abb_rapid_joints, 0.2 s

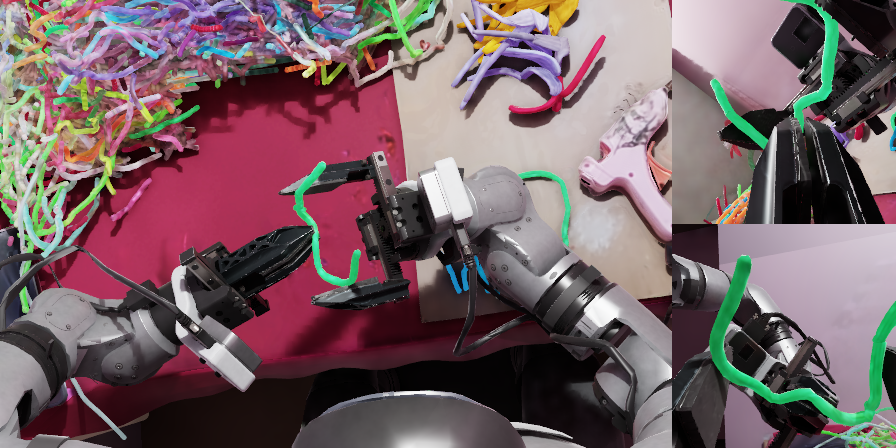R joints -29 -7 39 20 54 -24 71, 196 83 205, -13 80 58, 98 21 -6, 78. L joints -76 86 -121 -7 18 -56 61, 202 90 179, 38 -91 14, -56 -35 -75, 3. Camera 130 -20 940, 11 11 -99, -10 -99 -12
T_ROB_R: MoveAbsJ [-28.9,-7.0,38.8,19.7,54.2,-23.8,70.8], vmax, fine, tool0;
T_ROB_R: g_MoveTo 78.3;
T_ROB_L: MoveAbsJ [-76.0,85.9,-121.1,-6.8,18.0,-56.1,61.4], vmax, fine, tool0;
T_ROB_L: g_MoveTo 3.3;

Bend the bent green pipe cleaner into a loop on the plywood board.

T_ROB_R: MoveAbsJ [-28.9,-7.0,38.8,19.7,54.2,-23.9,70.9], vmax, fine, tool0;
T_ROB_R: g_MoveTo 79.6;
T_ROB_L: MoveAbsJ [-71.2,82.6,-120.0,1.5,26.1,-58.4,70.2], vmax, fine, tool0;
T_ROB_L: g_MoveTo 0.0;
